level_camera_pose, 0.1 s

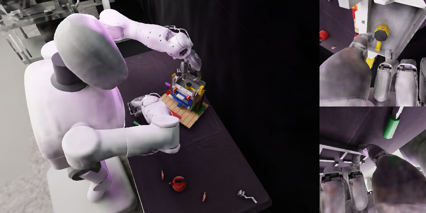R -160 1055 670, -25 97 -6, 22 0 -98, 4, tips -43 -88 189, -42 -98 190, -27 -77 96, -7 -80 91, 11 -88 81. L 152 851 755, -13 98 -12, 96 16 23, 38, tips -51 71 195, -50 119 195, -27 77 97, -6 80 92, 12 87 83. Camera 1063, -1 83 56, 100 1 0
R460764417475597494522500402004t500500500i500500500m500500500r500500500l500500500 L538713439487598488596516523038t500500500i500500500m500500500r500500500l500500500

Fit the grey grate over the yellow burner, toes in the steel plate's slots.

R460763417475597494522500403000 L538713439487598488596516523042
